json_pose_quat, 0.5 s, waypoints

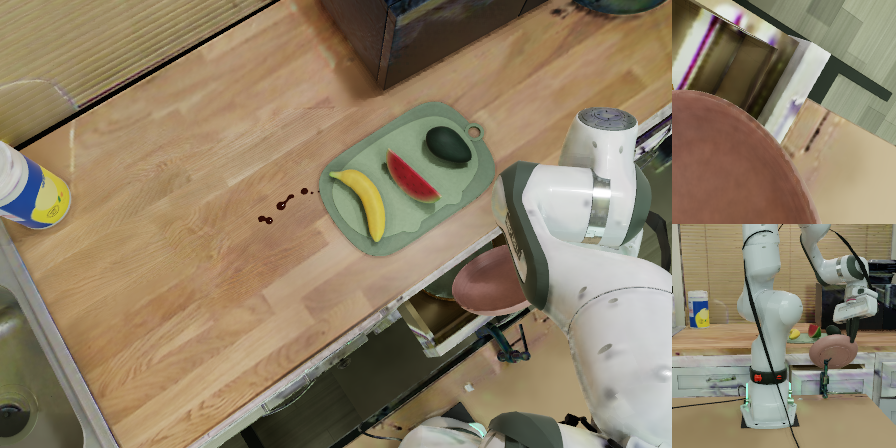R 156 -319 55, -42 17 -89, -82 -49 30, 5. Camera 244 83 991, 21 -15 -97, -57 -82 0
{"arm": {"position": [0.156, -0.319, 0.055], "rotation": [0.039, 0.831, -0.505, -0.232], "gripper": 0.005}}

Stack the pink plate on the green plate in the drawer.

{"arm": {"position": [0.212, -0.325, -0.064], "rotation": [-0.101, 0.885, -0.446, -0.091], "gripper": 0.000}}
